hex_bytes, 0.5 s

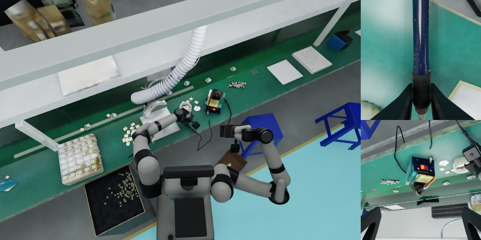R 266 933 464, -3 82 58, -100 -1 -3, 89. L 37 1235 654, 0 100 1, -67 1 -75, 20. Camera 1267, 0 87 49, 100 0 0

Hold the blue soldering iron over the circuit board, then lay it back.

8008008008008008000238108087E77F18097E5F4D
